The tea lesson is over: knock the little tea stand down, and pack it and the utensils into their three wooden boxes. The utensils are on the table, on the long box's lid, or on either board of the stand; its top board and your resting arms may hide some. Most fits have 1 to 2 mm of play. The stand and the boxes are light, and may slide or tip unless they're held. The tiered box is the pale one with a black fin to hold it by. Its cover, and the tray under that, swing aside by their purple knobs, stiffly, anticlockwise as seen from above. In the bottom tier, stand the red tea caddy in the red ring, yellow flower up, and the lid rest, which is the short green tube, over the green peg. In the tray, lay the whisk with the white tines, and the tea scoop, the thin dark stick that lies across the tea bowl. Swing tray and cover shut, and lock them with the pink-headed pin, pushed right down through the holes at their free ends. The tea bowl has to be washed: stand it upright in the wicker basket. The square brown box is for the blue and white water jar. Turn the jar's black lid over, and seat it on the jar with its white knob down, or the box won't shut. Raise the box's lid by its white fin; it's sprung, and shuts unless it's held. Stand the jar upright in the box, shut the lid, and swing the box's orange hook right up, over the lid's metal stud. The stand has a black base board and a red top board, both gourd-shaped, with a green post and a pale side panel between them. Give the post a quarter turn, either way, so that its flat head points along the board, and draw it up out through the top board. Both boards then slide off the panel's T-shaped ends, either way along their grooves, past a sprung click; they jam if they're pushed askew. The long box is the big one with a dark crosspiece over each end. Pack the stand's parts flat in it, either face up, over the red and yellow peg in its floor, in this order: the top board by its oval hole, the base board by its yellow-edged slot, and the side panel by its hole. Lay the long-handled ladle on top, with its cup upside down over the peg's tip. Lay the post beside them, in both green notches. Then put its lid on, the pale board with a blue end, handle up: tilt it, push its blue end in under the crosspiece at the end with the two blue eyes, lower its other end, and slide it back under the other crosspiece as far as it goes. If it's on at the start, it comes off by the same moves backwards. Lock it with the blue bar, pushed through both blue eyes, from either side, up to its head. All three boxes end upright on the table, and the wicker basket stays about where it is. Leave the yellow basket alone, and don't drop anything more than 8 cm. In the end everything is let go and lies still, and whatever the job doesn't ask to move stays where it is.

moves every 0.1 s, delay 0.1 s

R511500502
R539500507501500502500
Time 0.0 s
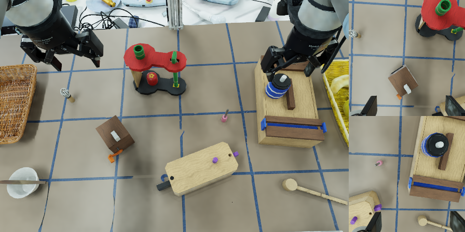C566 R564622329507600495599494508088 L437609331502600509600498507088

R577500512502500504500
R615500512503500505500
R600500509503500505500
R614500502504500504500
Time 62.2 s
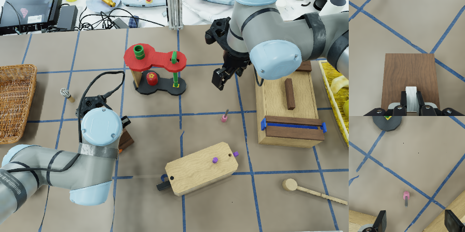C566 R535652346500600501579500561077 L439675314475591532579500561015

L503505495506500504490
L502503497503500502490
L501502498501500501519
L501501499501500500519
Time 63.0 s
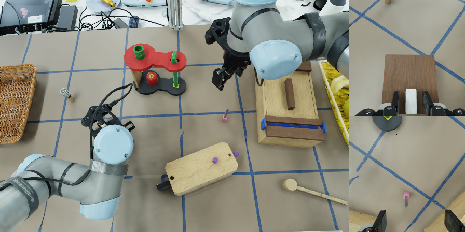C566 R535652346500600501579500561077 L440677312470587538579500561034

L503493496
L505486492
L508478489
L510472488
L500463478499501492500
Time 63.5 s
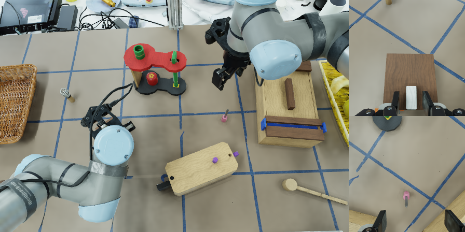C566 R535652346500600501579500561077 L441674311470587538579500561034

L490455468499502484500
L480448459498504476500
L473445453498505471500
L479458462499504477500
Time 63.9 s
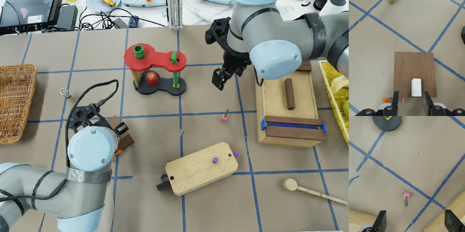C566 R535652346500600501579500561077 L439664305481591538579492560034

L486471473500503483500
L493484484500502491500
L497493492500501495500
L499497496
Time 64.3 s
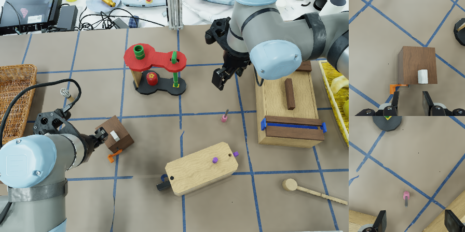C566 R535652346500600501579500561077 L435655297496593538579479558034

L500500497
hold
hold
hold
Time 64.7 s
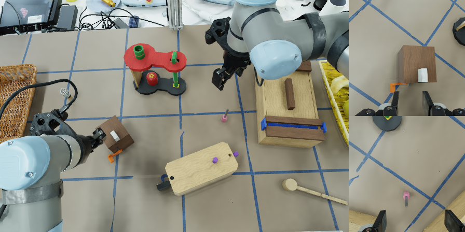C566 R535652346500600501579500561077 L435654297498593538579478558034

L498510499499500498500
L494533497497501494500
L490561493495503487500
L488583488495504480500
L489592484497504475500
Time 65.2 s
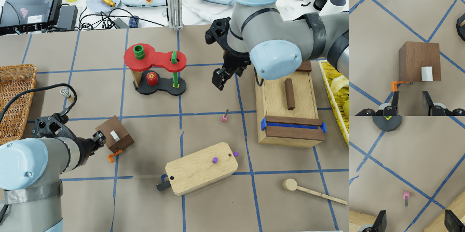C566 R535652346500600501579500561077 L433662296503593535578476558034

L493584482500503474500
L497565484503502478500
L500541488503501485500
L501523493503500491500
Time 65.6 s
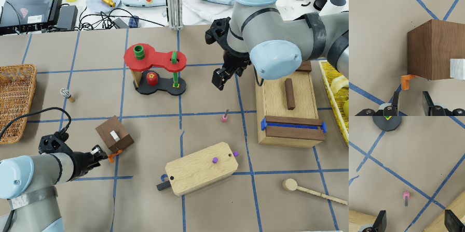C566 R535652346500600501579500561077 L431682292522591534573461556034

L501511496502500495500
L500505498
L500502500
hold
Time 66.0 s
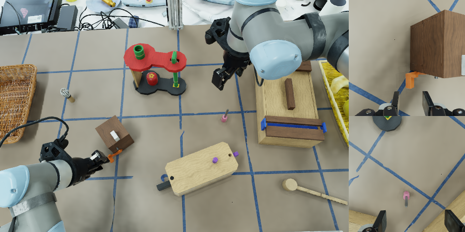C566 R535652346500600501579500561077 L431686291528589535571456555034

hold
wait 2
L501505502
L503509504
L504513505
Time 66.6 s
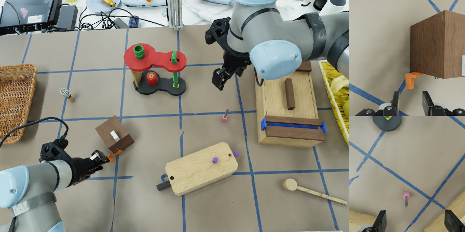C566 R535652346500600501579500561077 L431686291528589536571456555034

L506516506
L506519507
L507520507
L506519507
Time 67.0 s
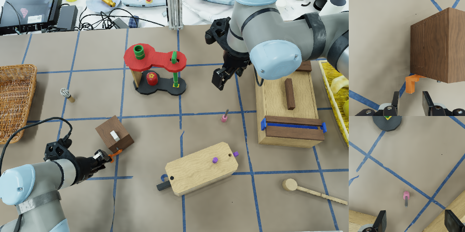C566 R535652346500600501579500561077 L432690293528589536571456555034

L507519507
L507520507
L507518506
L505514504
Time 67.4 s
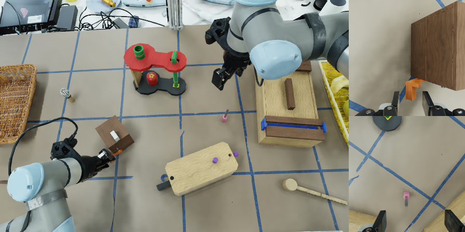C566 R535652346500600501579500561077 L434695295528589536571456555034

L503509502
L504502503
L505496503
L507492505
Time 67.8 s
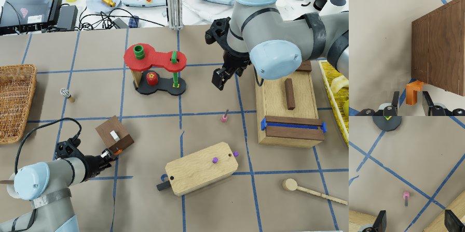C566 R535652346500600501579500561077 L435697295528589536571456555034

L507489506
L508488506
L507488506
L507489506
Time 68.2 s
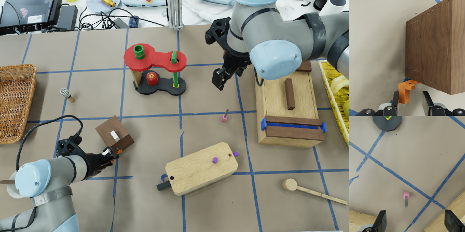C566 R535652346500600501579500561077 L437695297528589535571456555034

L507489506
L507490506
L508491506
L508492506
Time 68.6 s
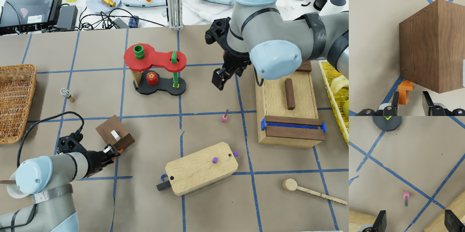C566 R535652346500600501579500561077 L438693298528589535571456555034

L508493506
L507494505
L506495505
L505496504
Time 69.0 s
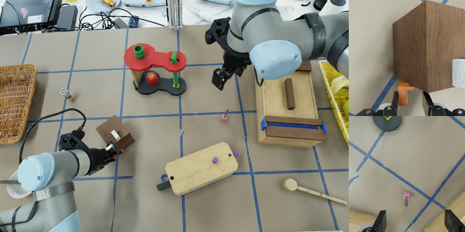C566 R535652346500600501579500561077 L440691299528589535571456555034

L504497503
L504498503
L503498502
L503499502
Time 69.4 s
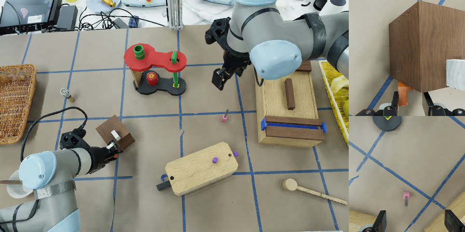C566 R535652346500600501579500561077 L441690300528589536571456555034

L503499502
L503499502
L503498503
L503498503
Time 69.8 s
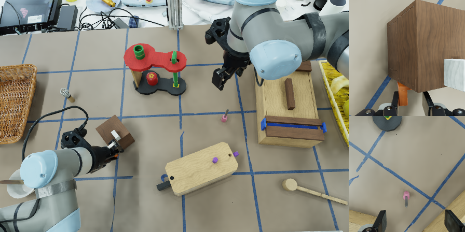C566 R535652346500600501579500561077 L442690300528589535571456555034

L503498503
L503498503
L503498502
L502499502
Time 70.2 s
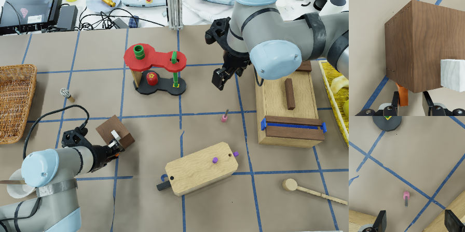C566 R535652346500600501579500561077 L442690301528589536571456555034

L502499501
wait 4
L501499501
L501499502500499500500
L502500502
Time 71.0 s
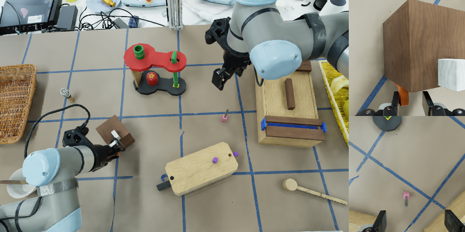C566 R535652346500600501579500561077 L443689301528589535571456555034

L502500503500497500500
L503500503500497500500
L502500502
L502500501
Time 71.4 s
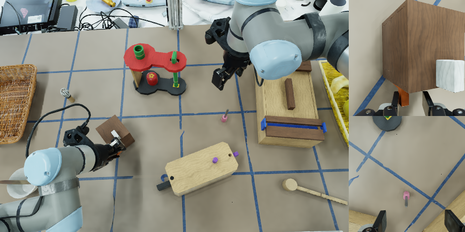C566 R535652346500600501579500561077 L443689302528589536570456556034

hold
hold
hold
hold
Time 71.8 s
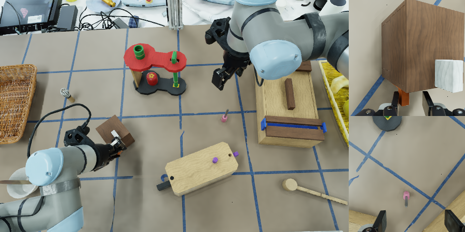C566 R535652346500600501579500561077 L444689302527589536569456557034

hold
hold
L499500500
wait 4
L497502498
L495503496
L493495493
L491487490
L491479488
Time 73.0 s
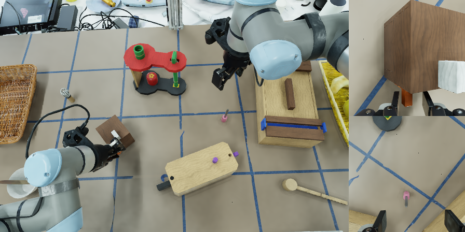C566 R535652346500600501579500561077 L443689302527589536569456557034

L490474487
L493479490
L495485493
L497491496
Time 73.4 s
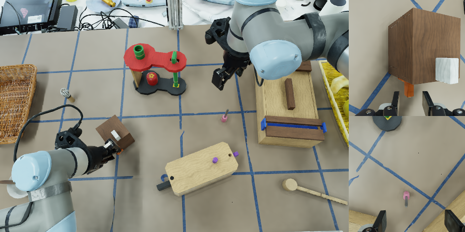C566 R535652346500600501579500561077 L441684299527589536569456557034

L499495498
L500497500
L500499500
R512503508500505500500
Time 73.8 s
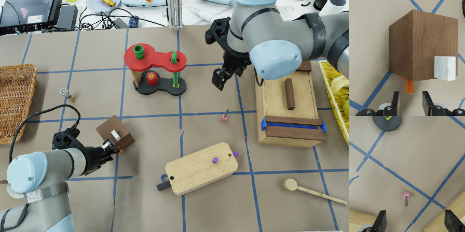C566 R535652346500600501579500561077 L440683298527589536569456557034

R544512527500517500500
R590523550500534500500
R638535567500550500500
R622531557500544500500
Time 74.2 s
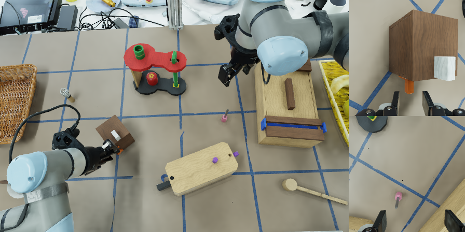C566 R544655352500600501586500550077 L440683298527589536569456557034

R592523540500533500500
R607527537500536500500
R619529533500539500500
R600525526500533500500
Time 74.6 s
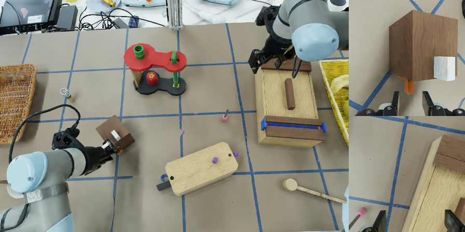C566 R571661364500600501598500518077 L440683298527589536569456557034

R590522520500529500500
R559515512500519500500
R536509507500511500500
R520505504500506500500
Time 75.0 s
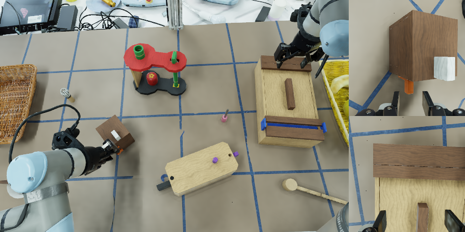C566 R593667370501600500600499494077 L440683298527589536569456557034

R510503502
R505502501
R502501501
hold
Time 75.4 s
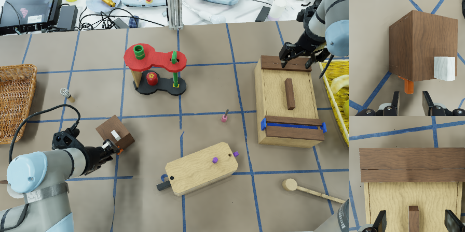C566 R597668370501600500600499490077 L440683298527589536569456557034

hold
hold
R501503501500500501460
R501505501500500500460
R501506501500500500460
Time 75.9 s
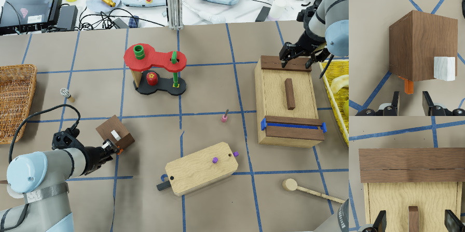C566 R597668370500600500599500490077 L440683298527589536569456557034

R500507500
R500509499500500500460
R500509499500500500460
R500510499500500500465
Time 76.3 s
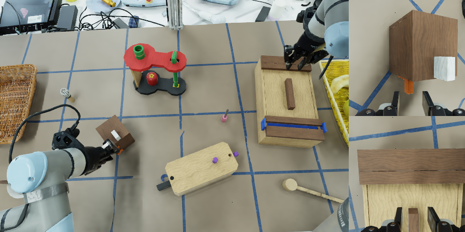C566 R597669371500600501599500490037 L440683298527589536569456557034

R500510499500500500465
R500510499499500500480
R500510499499500500495
R500513499
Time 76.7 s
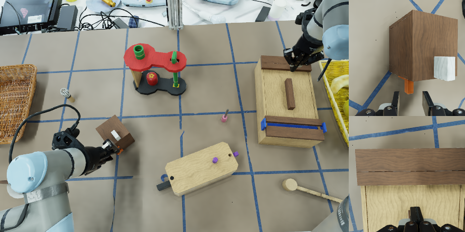C566 R597671371500600501599500490002 L440683298527589536569456557034

R500517499
R500518499
R500521499
R500523499
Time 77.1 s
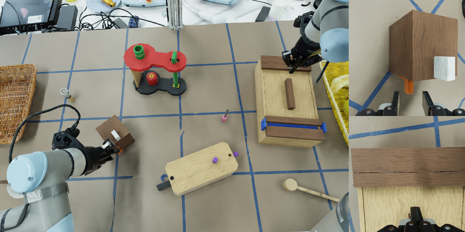C566 R597674371500600500599500490002 L440683298527589536569456557034

R500521499
R500516499
R500511499
R500506495
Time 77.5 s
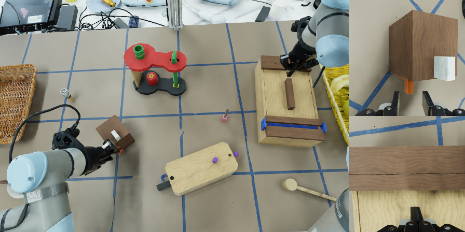C566 R597679371500600500599500490002 L440683298527589536569456557034

R499504492
R499502489
R499500487
R499498486
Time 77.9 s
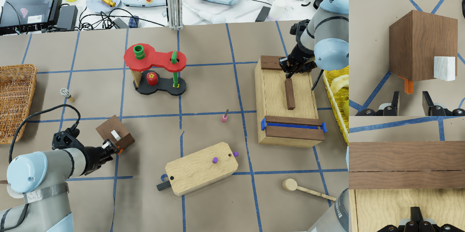C566 R597681369500600500599500490002 L440683298527589536569456557034

R499498486
R499498489
R500498492
R500498495
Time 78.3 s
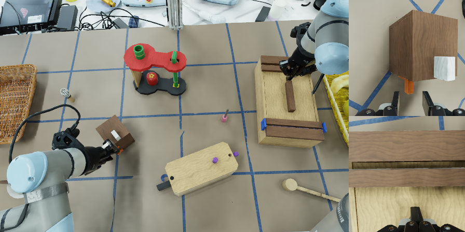C566 R597681366500600500599500490002 L440683298527589536569456557034

R500498497
R500498500
R501498502
R501498503
R501498502
R501499502500500500537
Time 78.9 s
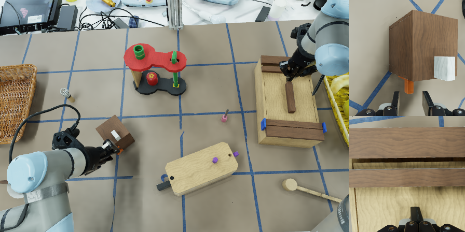C566 R597681366500600500599500490002 L440683298527589536569456557034

R500500501500500500537
R500500501500500500537
R500499501500500500537
R500499501500500500521
